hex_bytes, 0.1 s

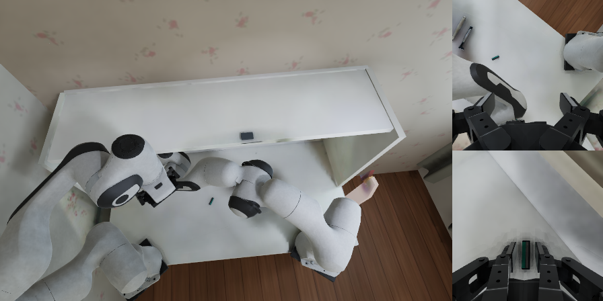R -408 1225 571, -40 89 24, 53 1 85, 25. L -232 814 271, -1 100 0, -75 -1 -66, 85. Camera 1247, -2 88 47, 100 2 0

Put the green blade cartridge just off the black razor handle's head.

8008008007FC807801FFF800800800800800800001
